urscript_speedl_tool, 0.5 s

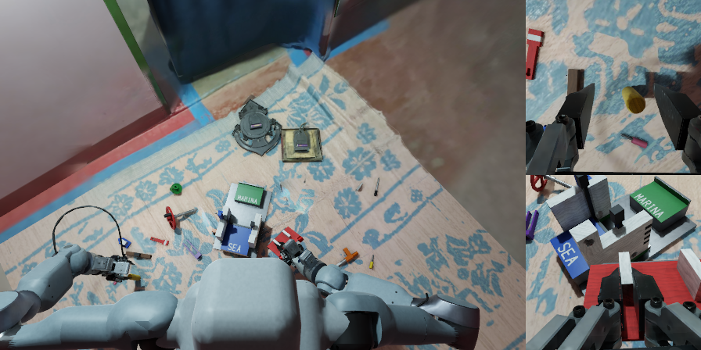R 52 1335 207, -54 67 51, 72 5 70, 9. L -527 1392 109, 30 95 -3, -6 -1 -100, 49. Camera 1555, 0 94 35, 100 0 0

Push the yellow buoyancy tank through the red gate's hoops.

speedl(in_tool([0.000, 0.000, 0.000, 0.00, 0.00, 0.00]), a=5) # right
rq_move(255) # right
speedl(in_tool([-0.044, 0.015, -0.006, 0.04, -0.05, -0.05]), a=5) # left
rq_move(130) # left
